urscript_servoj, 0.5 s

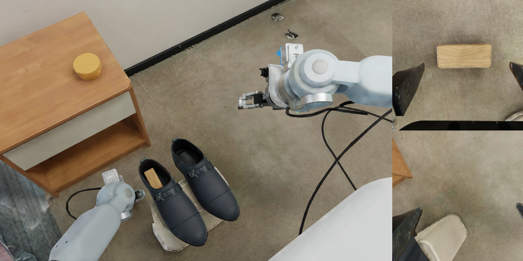R joints 19 7 -59 126 154 -11 68, 411 -311 423, 36 -1 -93, -48 -86 -18, 101. L joints 8 -64 71 -65 -110 26 -35, 510 116 51, 26 -5 -97, -19 -98 0, 92. Camera 121 86 1202, 37 -26 -89, -56 -83 0
servoj([0.3381, 0.1287, -1.0343, 2.1998, 2.6920, -0.1923, 1.1908]) # right
rq_move(1) # right
servoj([0.1412, -1.1238, 1.2435, -1.1391, -1.9272, 0.4599, -0.6118]) # left
rq_move(24) # left

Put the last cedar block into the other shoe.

servoj([0.1694, -1.1848, 1.2583, -1.0117, -1.8983, 0.4545, -0.5424]) # left
rq_move(118) # left
